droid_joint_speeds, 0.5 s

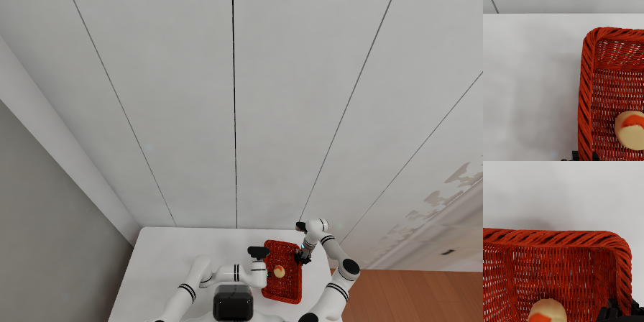R joints 50 70 52 54 89 -87 -160, 330 -334 122, -16 8 -98, -15 -99 -6, 15. L joints -89 -129 124 66 138 84 -265, 275 -136 120, 19 -11 -97, -15 -99 9, 16. Camera -59 -17 1320, 69 -1 -73, -1 -100 1

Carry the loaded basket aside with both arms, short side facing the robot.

[0.12, 0.22, -0.05, -0.46, -0.07, 0.07, -0.43, 1.00, -0.31, 0.00, 0.40, -0.30, -0.37, -0.36, -0.40, 1.00]
